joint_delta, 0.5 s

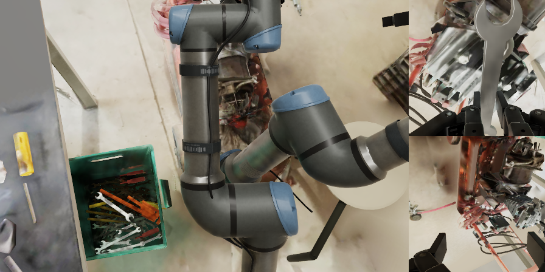R joints -37 -70 28 -23 -61 90, -50 -652 826, 61 1 -80, 55 72 42, 88. L joints -149 -127 -25 -101 102 133, 332 -555 721, 33 -14 -93, 21 98 -7, 20. Camera 80 4 1716, 13 -23 -97, -88 -48 0

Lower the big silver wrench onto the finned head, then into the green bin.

L493492495513499503481
